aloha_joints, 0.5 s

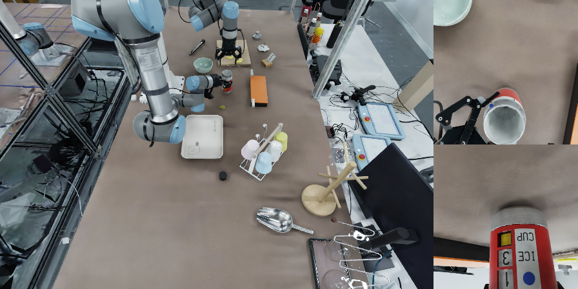R joints 13 -59 77 -8 64 -156, 415 14 87, 62 66 -42, -73 68 0, 68. L joints -31 -145 -98 -70 -111 195, 413 9 206, 0 0 -100, 99 13 0, 87. Camera 413 -1138 1000, -3 58 -81, 100 6 0
[-0.545, -2.525, -1.708, -1.214, -1.937, 3.400, 0.99, 0.227, -1.025, 1.340, -0.141, 1.121, -2.730, 0.78]

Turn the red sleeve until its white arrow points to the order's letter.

[-0.507, -2.479, -1.615, -1.360, -1.912, 3.372, 0.99, 0.227, -1.025, 1.340, -0.141, 1.121, -2.730, 0.32]
